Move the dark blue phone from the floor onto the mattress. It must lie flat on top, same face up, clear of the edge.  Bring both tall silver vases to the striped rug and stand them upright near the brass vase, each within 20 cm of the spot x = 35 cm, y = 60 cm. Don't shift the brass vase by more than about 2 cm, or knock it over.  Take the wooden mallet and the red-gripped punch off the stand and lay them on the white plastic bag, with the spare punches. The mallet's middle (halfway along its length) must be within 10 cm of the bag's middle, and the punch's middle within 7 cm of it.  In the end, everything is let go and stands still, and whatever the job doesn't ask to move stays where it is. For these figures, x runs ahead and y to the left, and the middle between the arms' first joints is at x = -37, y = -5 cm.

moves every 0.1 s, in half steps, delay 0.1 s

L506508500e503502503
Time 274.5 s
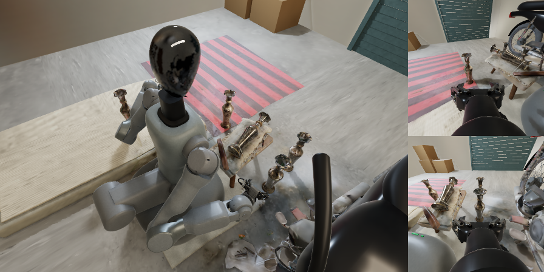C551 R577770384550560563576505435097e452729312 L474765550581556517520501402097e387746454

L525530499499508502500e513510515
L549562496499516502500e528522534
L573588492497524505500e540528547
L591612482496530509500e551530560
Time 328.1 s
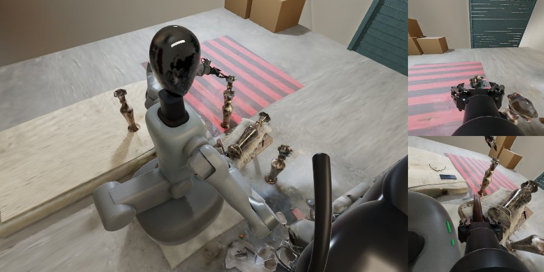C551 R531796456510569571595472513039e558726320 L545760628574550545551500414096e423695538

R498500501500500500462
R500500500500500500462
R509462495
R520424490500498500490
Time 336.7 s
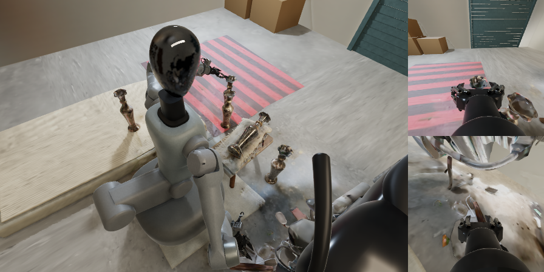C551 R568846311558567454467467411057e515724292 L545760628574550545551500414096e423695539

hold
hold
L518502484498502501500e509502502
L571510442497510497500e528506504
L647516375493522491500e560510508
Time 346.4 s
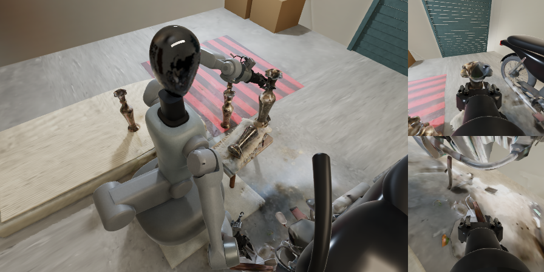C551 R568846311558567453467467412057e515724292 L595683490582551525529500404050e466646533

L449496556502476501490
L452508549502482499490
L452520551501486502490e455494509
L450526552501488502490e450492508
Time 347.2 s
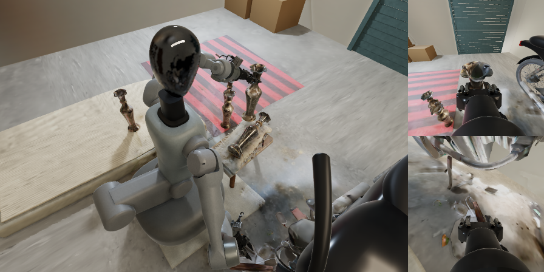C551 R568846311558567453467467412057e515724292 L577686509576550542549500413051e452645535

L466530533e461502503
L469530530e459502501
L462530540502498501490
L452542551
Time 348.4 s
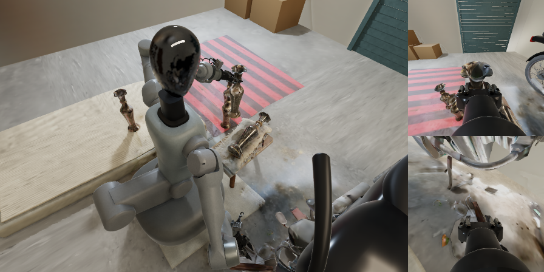C551 R568846311558567453467467412057e515724292 L556703532574550544551500414051e419662538

L468538528
L468536526499502502490
L461542532
L452554545499502502490
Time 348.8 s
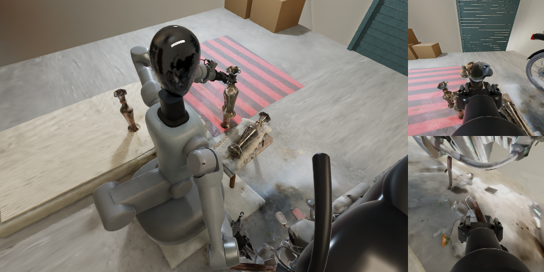C551 R568846311558567453467467412057e515724292 L549710539575550543550500413051e407671535

L470540525
L469540532
L465544537501504502490
L454554549
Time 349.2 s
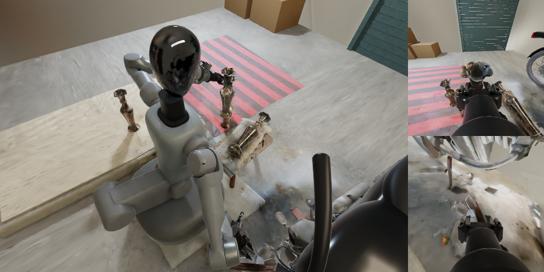C551 R568846311558567453467467412057e515724292 L542716545576550541548500412051e396678529

L468540532
L471540529499502502490
L469546536
L457558552
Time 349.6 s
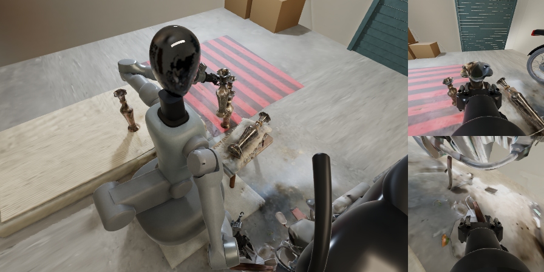C551 R568846311558567453467467412057e515724292 L536723553577550540546501411050e388683523

L470540534499500502490
L473540530
L471546537499504502490
L462558550
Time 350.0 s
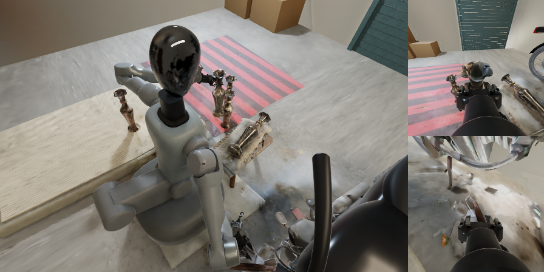C551 R568846311558567453467467412057e515724292 L530731560578550539544501410050e383686519

L471542537
L476540534
L477546538
L467558551499500502490
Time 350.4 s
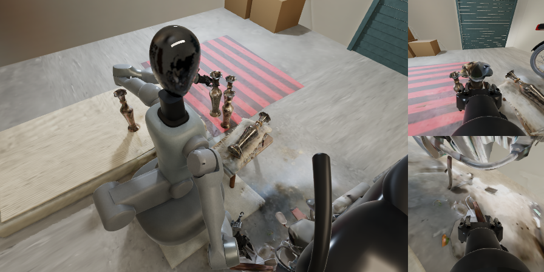C551 R568846311558567453467467412057e515724292 L526738568578550538544501410050e380687517

L475544536
L479544537
L484548540
L477560552
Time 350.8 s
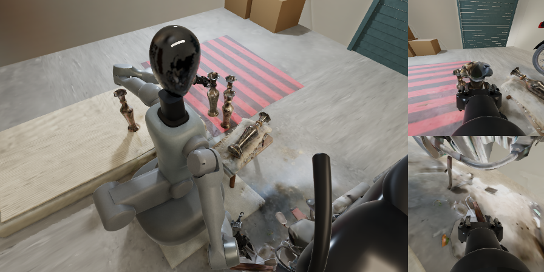C551 R568846311558567453467467412057e515724292 L522746577578550538543501410050e381686517

L481546537
L487544535
L495550541
L490560553
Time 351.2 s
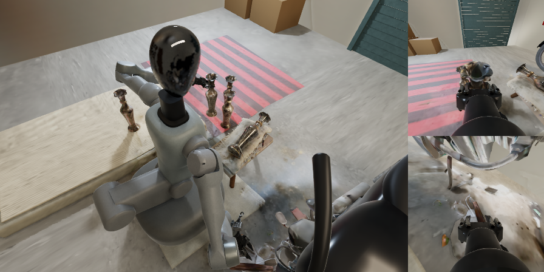C551 R568846311558567453467467412057e515724292 L520755585578550538543501410050e384683521

L488546539
L492546538
L501552541498498501490
L500560550
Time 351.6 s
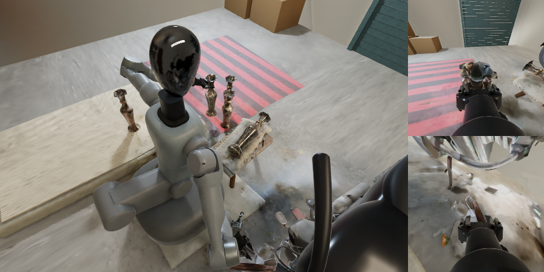C551 R568846311558567453467467412057e515724292 L520763594578550538544500410050e392680527

L494546537
L493548535
L499556542501496502490
L497566547
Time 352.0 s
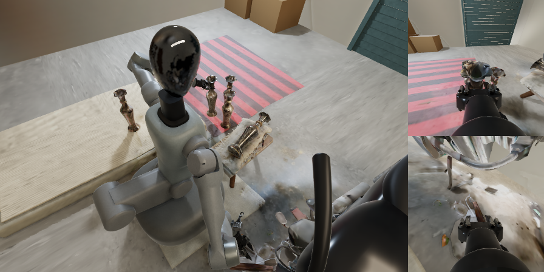C551 R568846311558567453467467412057e515724292 L521772602577550539545500411050e404676533

L491548534
L490548530
L496552530
L495554526499498502490
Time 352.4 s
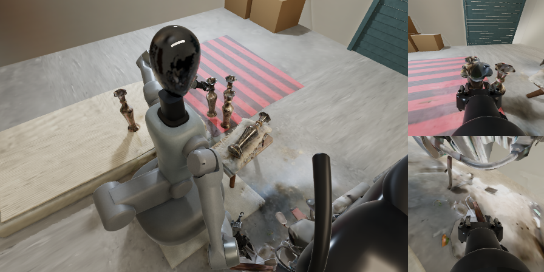C551 R568846311558567453467467412057e515724292 L521781608577550540546501411050e416677538

L491542526
L493524519
L498520513
L498522509
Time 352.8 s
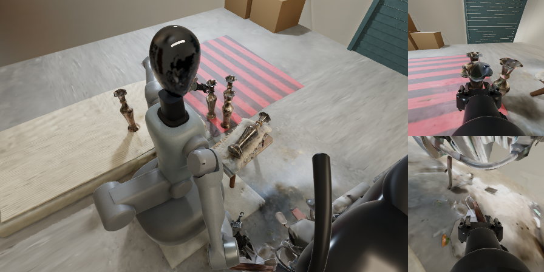C551 R568846311558567453467467412057e515724292 L521788612576551540546501411050e424680540

L495524505
L493520506
L496516507
L497514505
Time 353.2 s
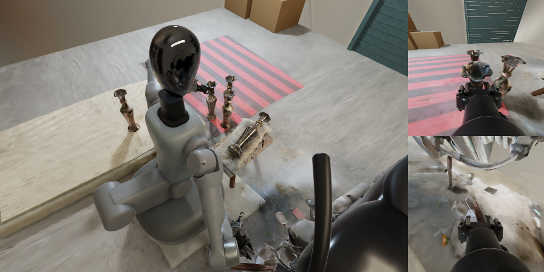C551 R568846311558567453467467412057e515724292 L521792613576551540546501411050e427682541

L497512505
L495514505
L495514505
L495510504
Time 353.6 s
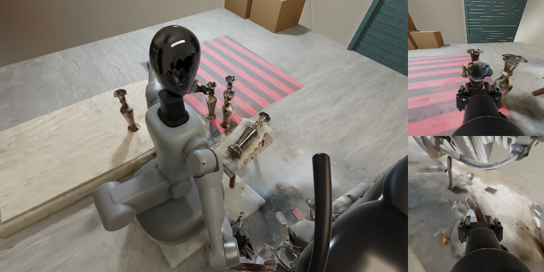C551 R568846311558567453467467412057e515724292 L522794613576551540546500411050e428683541

L492508502
L490508501
L490508501
L492508500
L492508500
L494508500
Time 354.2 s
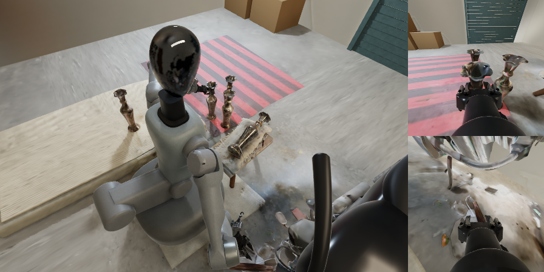C551 R568846311558567453467467412057e515724292 L522794614577550540546500411050e429684541

L494508500
L494506500
L494506500
L494506500
L496506499
L496506499501498502540
L496506499501498502540
L498504494498500501540
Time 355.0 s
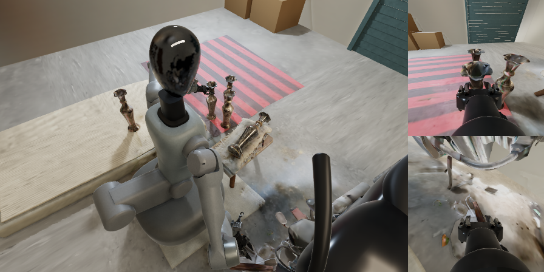C551 R568846311558567453467467412057e515724292 L521794614575551541547501412064e429684541

L509494495499502498523
L510492499499500498509
L508494500
L506496500
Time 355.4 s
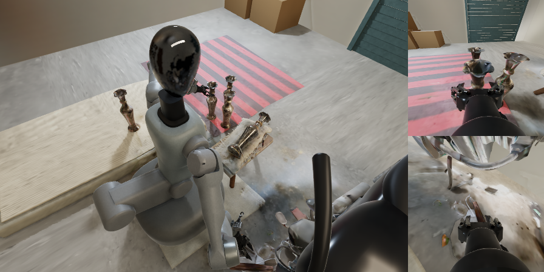C551 R568846311558567453467467412057e515724292 L520795614575551541547501412096e429683541

L502498499
hold
L485484490
L465470481
L452464476
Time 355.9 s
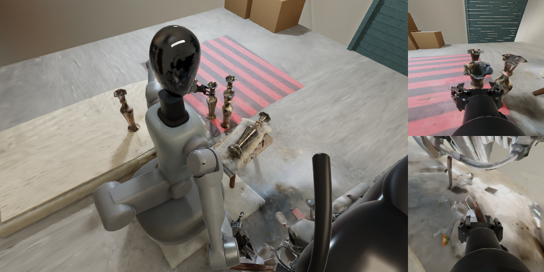C551 R568846311558567453467467412057e515724292 L519792613576551541547501412096e425682540

L456462471
L461454472
L461450472
L461438472
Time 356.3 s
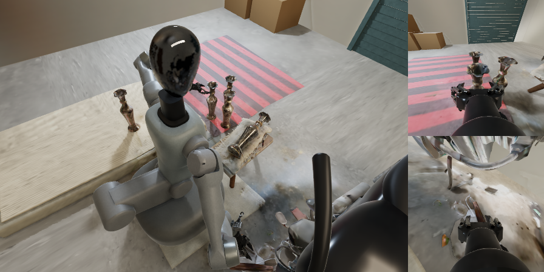C551 R568846311558567453467467412057e515724292 L509783608575552541547501412096e408678535

L463428471
L471412477
L475404478
L492436488
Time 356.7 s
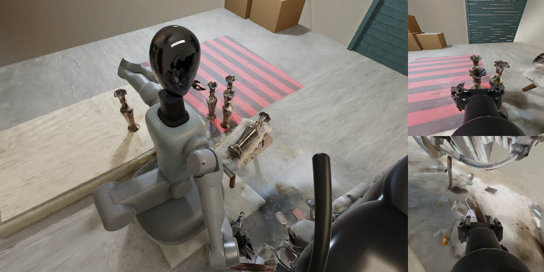C551 R568846311558567453467467412057e515724292 L500769603575553541547501412096e387681523

L505474495
L503498495
hold
hold
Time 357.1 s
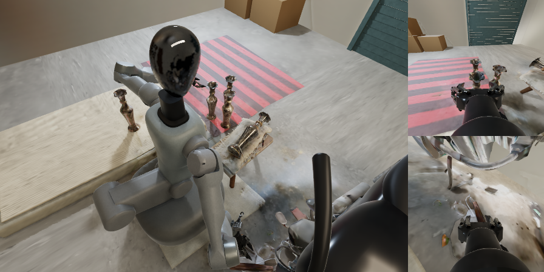C551 R568846311558567453467467412057e515724292 L500763602576551541547501412096e382684518

hold
R510502514502498499500e502502501
R538504552508488498500e510508507
R575504610516474498500e520514513
R602498662524462495500e531518520
R620484709529452492500e539522526
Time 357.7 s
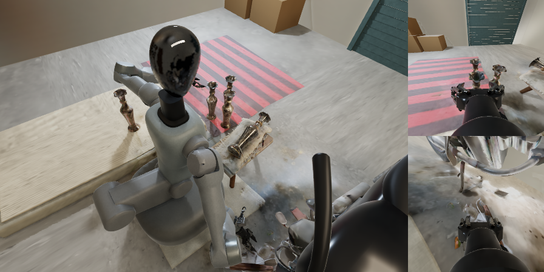C551 R579847327564570467479475406057e518726294 L500763602576551541547501412096e382684518

R621466742529442492500e549524532
R612444768531434491500e557522538
R594420779529430492500e562518541
R571402777525428493500e567514545
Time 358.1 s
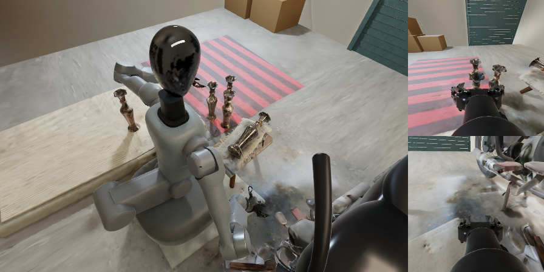C551 R603838379572568514523496403057e529730301 L500763602576551541547501412096e382684518

R544386764521428492500e569508547
R516380737514428492500e569500547
R492380706510430493500e569492545
R480386670505436495500e566486543
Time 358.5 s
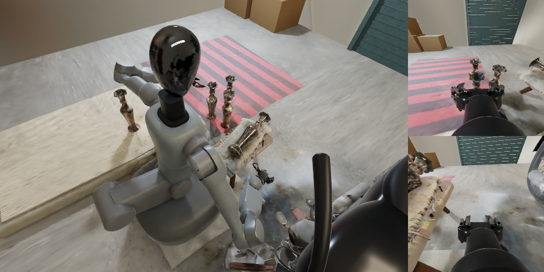C551 R611815432555560558570505429057e543731310 L500763602576551541547501412096e382684518

R471396633498444494500e562482541
R470408600496452495500e554480537
R467424574495460495500e544480531
R474442549493468496500e536482525
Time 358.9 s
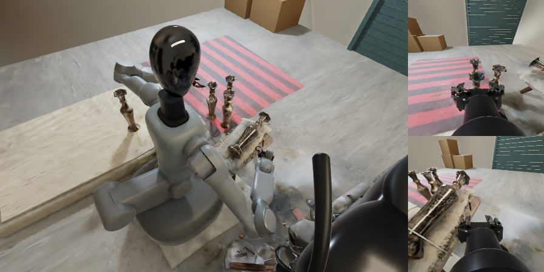C551 R605794458530560575592502462057e555728318 L500763602576551541547501412096e382684518

R478458533495478497500e526486520
R488476518498488499500e515490510
R491494507498494501500e505496505
hold
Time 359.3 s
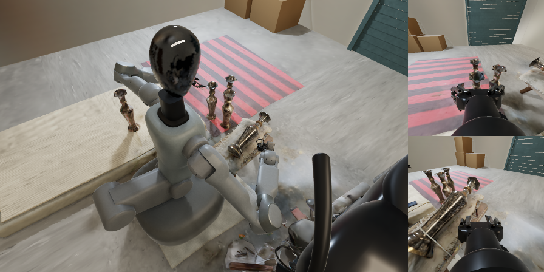C551 R602786464520561576597499475057e560725321 L500763602576551541547501412096e382684518

hold
hold
hold
R501518512498500501469
R503534526498500501469
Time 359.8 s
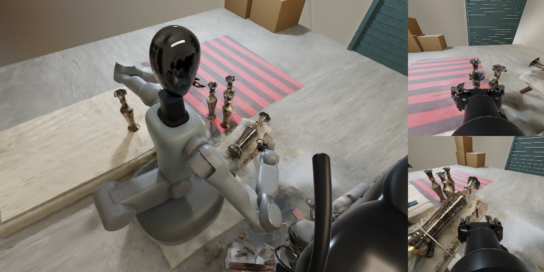C551 R602787465520562576597499475053e560725322 L500763602576551541547501412096e382684518

R502542535500498500479
R504540536501498502494e517508539
R504524520e517494524
R502522516
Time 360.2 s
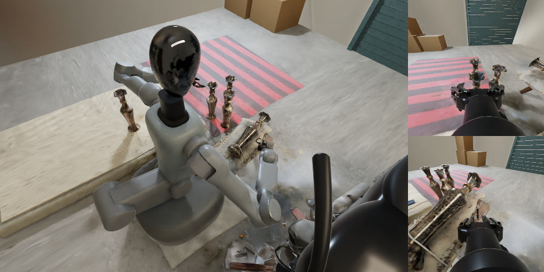C551 R603794471519562576597500476027e562728329 L500763602576551541547501412096e382684518

R504526520
R503524524
R502512514
R501510512e514492513
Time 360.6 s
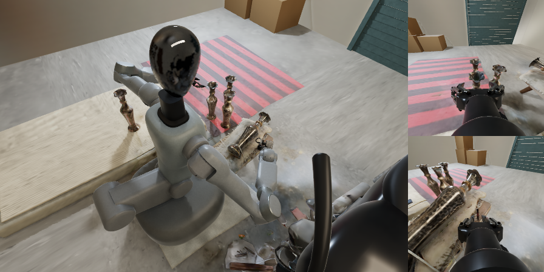C551 R604798474519563576597500476027e563729333 L500763602576551541547501412096e382684518

R504510513e516488514
R501514510
R498514509
R503508510
